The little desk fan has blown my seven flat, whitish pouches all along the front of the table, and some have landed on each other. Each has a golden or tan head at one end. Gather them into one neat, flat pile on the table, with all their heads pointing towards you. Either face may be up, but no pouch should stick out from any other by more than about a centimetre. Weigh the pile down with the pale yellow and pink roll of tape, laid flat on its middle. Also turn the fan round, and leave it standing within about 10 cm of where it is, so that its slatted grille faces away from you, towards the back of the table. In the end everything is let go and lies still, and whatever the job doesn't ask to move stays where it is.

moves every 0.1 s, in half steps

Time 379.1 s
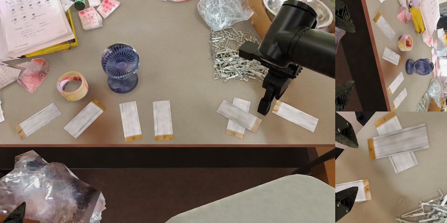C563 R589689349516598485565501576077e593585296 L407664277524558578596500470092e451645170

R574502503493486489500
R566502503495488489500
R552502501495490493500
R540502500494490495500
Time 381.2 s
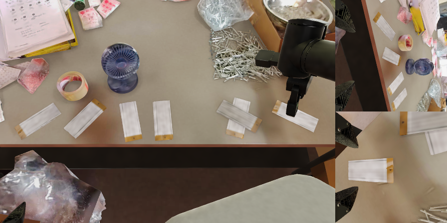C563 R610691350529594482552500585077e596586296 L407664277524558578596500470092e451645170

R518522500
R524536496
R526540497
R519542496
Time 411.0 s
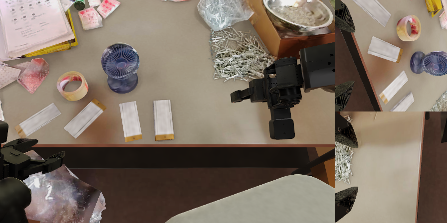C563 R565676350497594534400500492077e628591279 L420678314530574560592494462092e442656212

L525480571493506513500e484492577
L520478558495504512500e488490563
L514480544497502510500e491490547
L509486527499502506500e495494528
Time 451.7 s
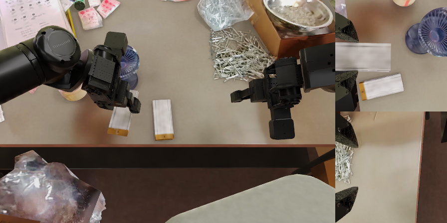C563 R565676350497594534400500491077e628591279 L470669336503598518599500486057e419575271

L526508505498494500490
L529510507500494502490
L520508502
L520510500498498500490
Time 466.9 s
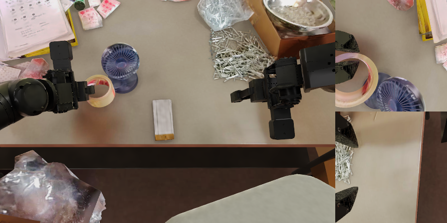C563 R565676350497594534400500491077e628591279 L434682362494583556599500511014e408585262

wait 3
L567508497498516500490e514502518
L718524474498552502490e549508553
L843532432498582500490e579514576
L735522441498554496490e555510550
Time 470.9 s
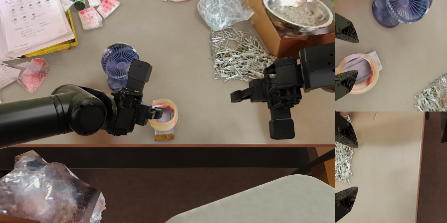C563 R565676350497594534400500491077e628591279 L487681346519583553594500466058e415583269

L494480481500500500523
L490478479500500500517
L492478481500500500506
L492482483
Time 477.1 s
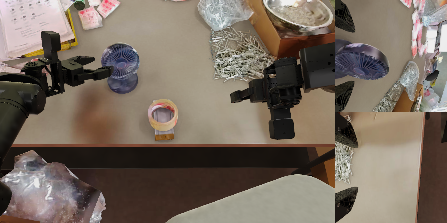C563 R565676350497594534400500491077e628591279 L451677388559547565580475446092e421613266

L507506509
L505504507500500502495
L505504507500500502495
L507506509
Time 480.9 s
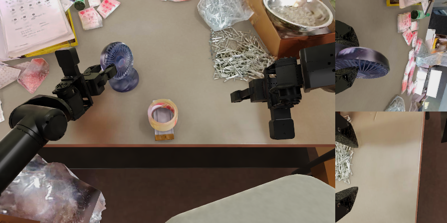C563 R565676350497594534400500491077e628591279 L450679386517548586597477494038e412620252

L508496477500468498500
L508498477500468498500
L500500500500500500500
L500500500500500500500
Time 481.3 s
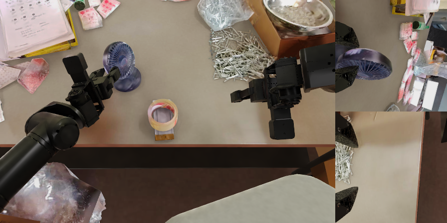C563 R565676350497594534400500491077e628591279 L450679383505548588597477507036e413623250

L478494500500486502500
L509500495
L508498499
L504498500
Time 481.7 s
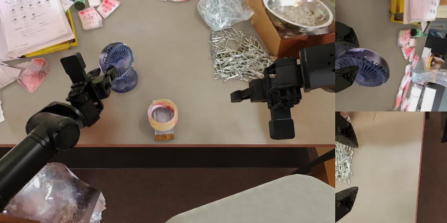C563 R565676350497594534400500491077e628591279 L448678383501548588597478511036e413623250

hold
hold
L502498498500502500529
L502498496500502500529
L502500500502506498537
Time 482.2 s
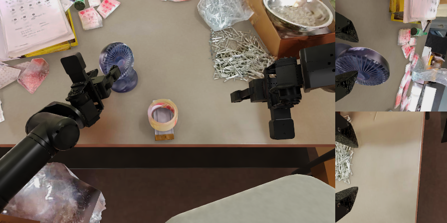C563 R565676350497594534400500491077e628591279 L450678383503547588597477509062e413623250

L504502504502510496524
L501506512501518494512
L504506517499526492500
L493504513500514496500
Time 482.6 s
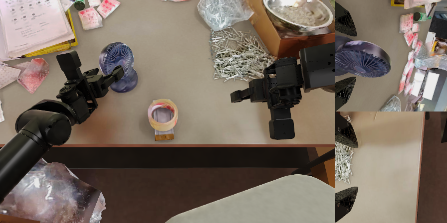C563 R565676350497594534400500491077e628591279 L452679385518546587596472495080e413622251

L493504511500512498500
L507506511501520494500
L503502514501518494500
L503506514498516496500
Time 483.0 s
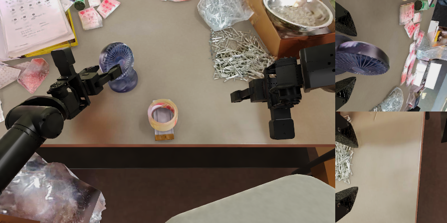C563 R565676350497594534400500491077e628591279 L453679387531545584593468483080e414620254

L505504513498516496500
L505502513500516496500
L503504510500514496500
L501506506500506498500
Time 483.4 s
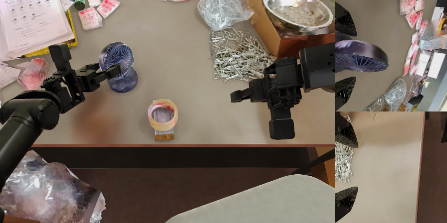C563 R565676350497594534400500491077e628591279 L454680389541544580590464473080e416619258

L501504506500506498500
L505502507498510496500
L501502508498510498500
L503502508500510498500
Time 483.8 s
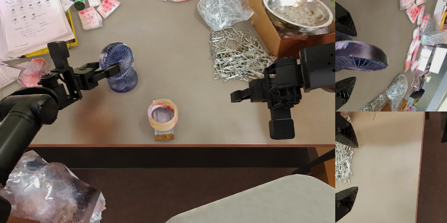C563 R565676350497594534400500491077e628591279 L454680390548543577586462467080e419618261

L503504506500508498500
L503504506500508498500
L502502504500506498500
L502504504498506498500
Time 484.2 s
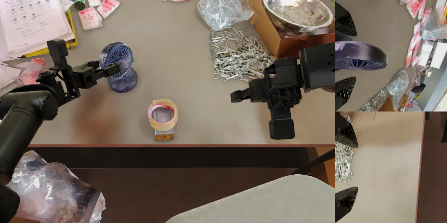C563 R565676350497594534400500491077e628591279 L455681391553542574584460462080e423618265

L504504504498508498500
L503502508500508498500
L503502506500506498500
L500502504500502500478
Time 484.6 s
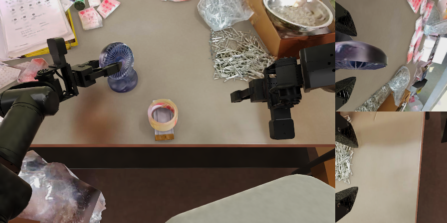C563 R565676350497594534400500491077e628591279 L456681392557541571581458459078e427617268

L500500502500502502478
L500500500500502502467
L502500500500500500477
L502498500500500500475
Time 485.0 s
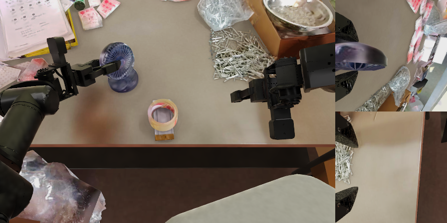C563 R565676350497594534400500491077e628591279 L456681392557541571581459458057e428617269

L502494500500500500475
L498496500500500500475
L498496500
L498496502
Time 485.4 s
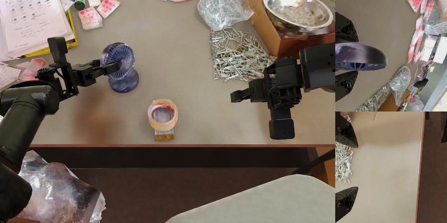C563 R565676350497594534400500491077e628591279 L456681392557541571581459458057e427617268

L498496502
L498496502
L498496502
L498496502
L498496502
L498496502
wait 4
L498496498500492500490
L494494495500484500490
L495496485500480500490
L498496484500474498490
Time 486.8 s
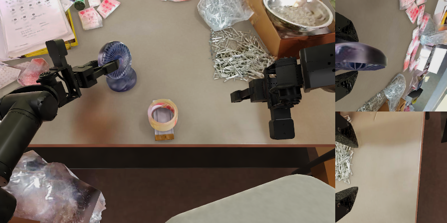C563 R565676350497594534400500491077e628591279 L453680391546542578587459471057e420619262

L498496482500470498490
L498498480500468498490
L500500478500468498490
L502500480500468500490
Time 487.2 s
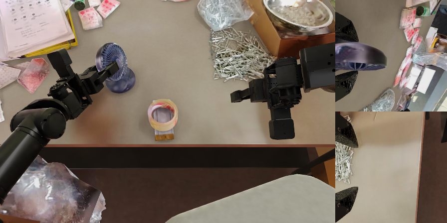C563 R565676350497594534400500491077e628591279 L451679388525542587591459494057e415623253

L502500480502468500490
L502500480502468498490
L504504480500468498490
L508502481500468498490
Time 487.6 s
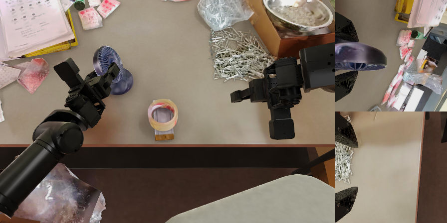C563 R565676350497594534400500491077e628591279 L449679385501541591590460517057e416628249

L510500483500468498490
L510500483500470498490
L513500489500482498490
L511500491500484498490
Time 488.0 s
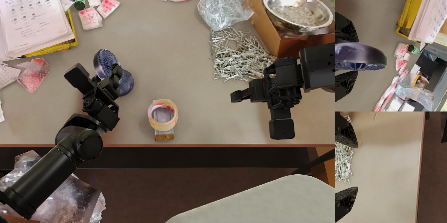C563 R565676350497594534400500491077e628591279 L449679382483542589584459535057e422633249

L501498490502478500490
L509500491502480500490
L509506491500480500490
L505506490500482500490
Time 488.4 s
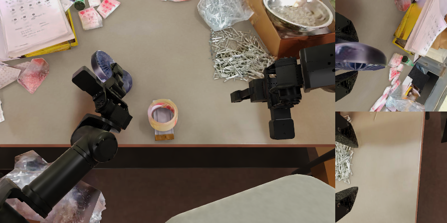C563 R565676350497594534400500491077e628591279 L448679380469541586578459548057e427637251

L509506491500484498490
L507504491500484500490
L507504491500486500490
L507504493500486500490
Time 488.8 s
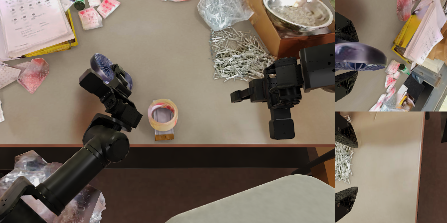C563 R565676350497594534400500491077e628591279 L448679378459541581571459557057e433639253

L507504493500486500490
L509504495500488500490
L507504495500488500490
L507504495500486500490
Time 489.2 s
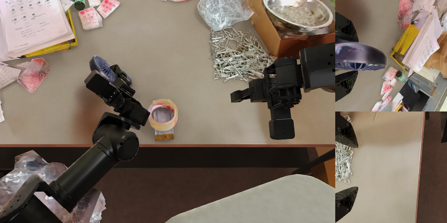C563 R565676350497594534400500491077e628591279 L447680377450542576565459564057e438640255

L508502497502490500490
L508504501502498500504
L504506500
L504506498500500500532
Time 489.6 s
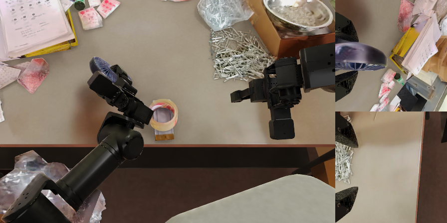C563 R565676350497594534400500491077e628591279 L448681377448541575563459566060e441641255

L506504499500500500532
L506504499500502500525
L504504498498502500510
L502506496
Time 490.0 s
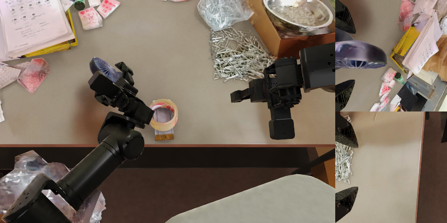C563 R565676350497594534400500491077e628591279 L448681377449541575563458565089e441641255

L500504498
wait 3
L500502500497504494500
L500502500493510487500
L496494502490514483500
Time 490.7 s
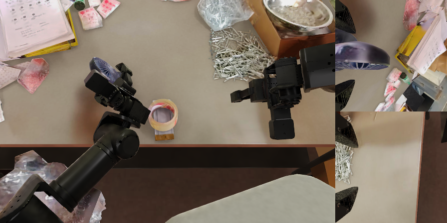C563 R565676350497594534400500491077e628591279 L449682376456548576564458564089e437640254

L496494502488516479500
L495488506486518479500
L494490503484518480500
L491484507484518482500
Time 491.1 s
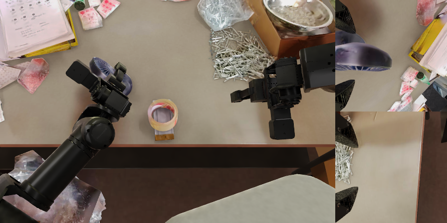C563 R565676350497594534400500491077e628591279 L449683376475564573565456561089e427635253

L493486507481518484500
L491484507481518484495
L491486507481520486495
L487488507479518488495
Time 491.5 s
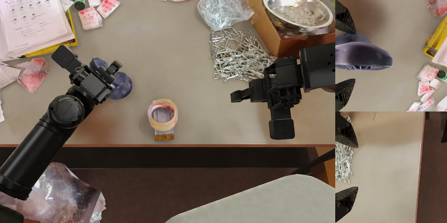C563 R565676350497594534400500491077e628591279 L450683376494577563570458558085e421627256

L489488509479518490500
L489488509479518492500
L491490507477520492500
L497492508482516494500
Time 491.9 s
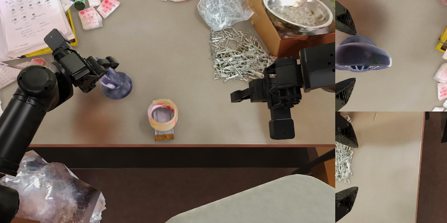C563 R565676350497594534400500491077e628591279 L448682376507587549575463554084e422618264

L495492510488510497500
L502498504494506499477
L504496504498502500477
L506498501500500500463
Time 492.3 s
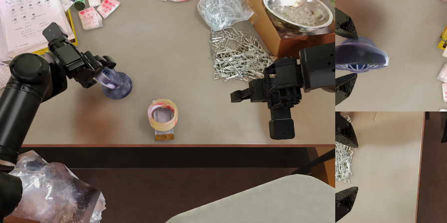C563 R565676350497594534400500491077e628591279 L448681377510589545577464553062e424615268

L504498502500500500474
L504496500500500500478
L502494500500500500480
L504490500500494498480
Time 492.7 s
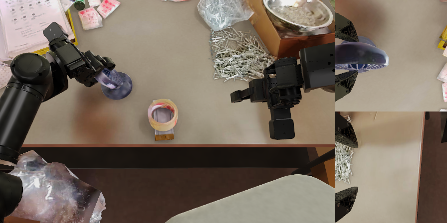C563 R565676350497594534400500491077e628591279 L448681376509589545576465554056e424615267

L504486498500486498480
L506486499502476498490
L508488497502470498490
L511492493502470498490
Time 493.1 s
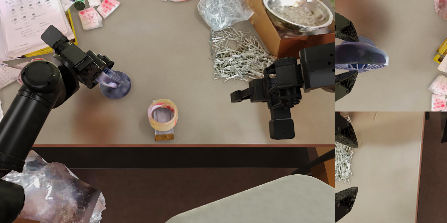C563 R565676350497594534400500491077e628591279 L447680375500589546564465568056e424620265

L515492493502468498490
L519492494502466498490
L520494496502468498490
L520494498502468498490
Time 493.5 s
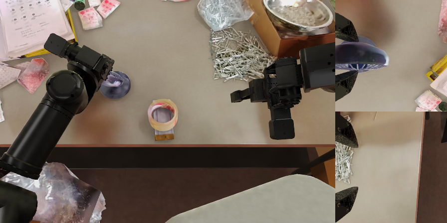C563 R565676350497594534400500491077e628591279 L448679373488589545545465582056e428625264

L518494498502466498490
L520496498500466498490
L520498496500466498490e536500522
L518496498502466498490e536494524
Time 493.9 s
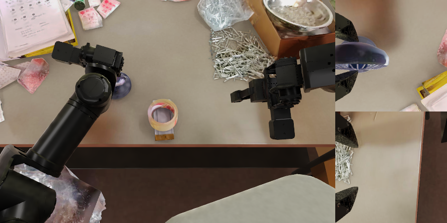C563 R565676350497594534400500491077e628591279 L450680372477589540521465591056e436627267

L514494501502468500490
L516498502500470500490
L516500502500470500490
L514500503502478500490
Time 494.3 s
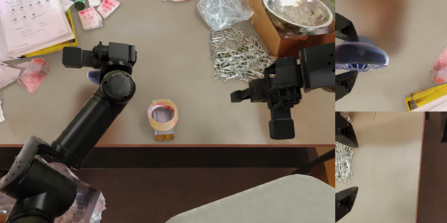C563 R565676350497594534400500491077e628591279 L452680372468589534500465594056e445626271

L514502503502484500490
L506504503500490500505e509482515
L506502503e495480512
L498498502502502502516
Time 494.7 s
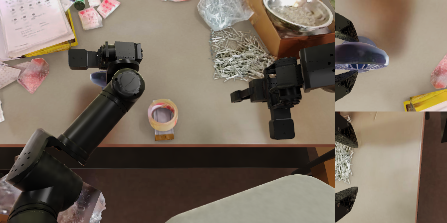C563 R565676350497594534400500491077e628591279 L454681372467589532495465593057e448624274

L496500502502500502516
L500496500500500500530
L504494498500500500522
L508482497500500500514e485480509
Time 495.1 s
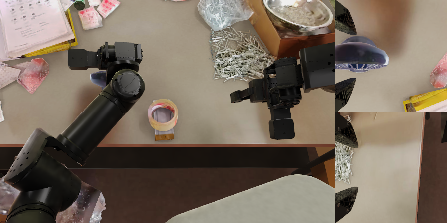C563 R565676350497594534400500491077e628591279 L454681371467589532494465593086e447624274

L509474493500500500505e479476510
L504470496
L509474495
L509474493
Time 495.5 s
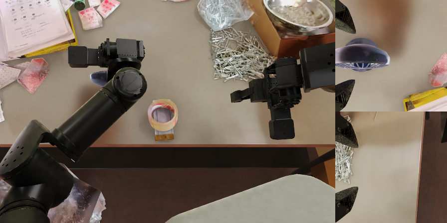C563 R565676350497594534400500491077e628591279 L456676370467589532495465593089e444620275

L509470493e481474508
L505480494e481472510
L502476498
L507476495
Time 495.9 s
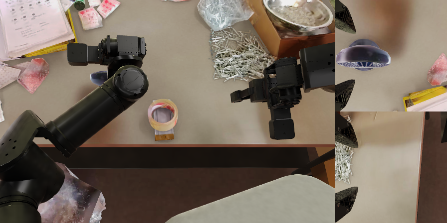C563 R565676350497594534400500491077e628591279 L457671368467589532494465593089e441616276

L509470493
L504478496
L504478496
L509478491e489464509
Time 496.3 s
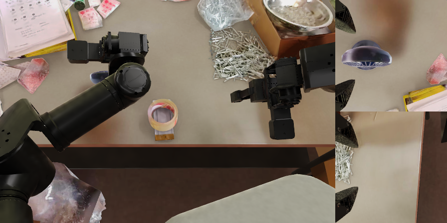C563 R565676350497594534400500491077e628591279 L459667366467589531494465593089e439610278

L509470493
L502476498
L504480496
L507478493
